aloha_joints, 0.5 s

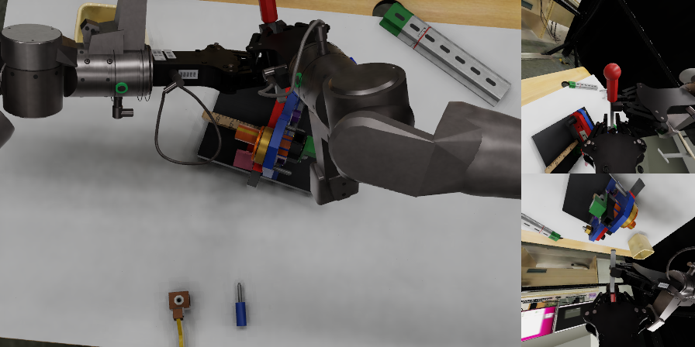R joints 79 33 -95 -106 -61 -22 52, 480 14 255, 58 34 -74, -39 91 12, 10. L joints -32 41 50 -85 -78 35 -32, 450 12 219, 19 -94 -27, -58 -33 74, 18. Camera 149 -7 1087, 20 2 -98, 10 -99 0
[-0.558, 0.707, 0.877, -1.484, -1.367, 0.619, -0.555, 0.25, 1.372, 0.581, -1.659, -1.845, -1.070, -0.380, 0.913, 0.14]

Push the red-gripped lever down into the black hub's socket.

[-0.535, 0.815, 0.850, -1.527, -1.386, 0.624, -0.618, 0.28, 1.372, 0.581, -1.659, -1.845, -1.070, -0.380, 0.913, 0.00]
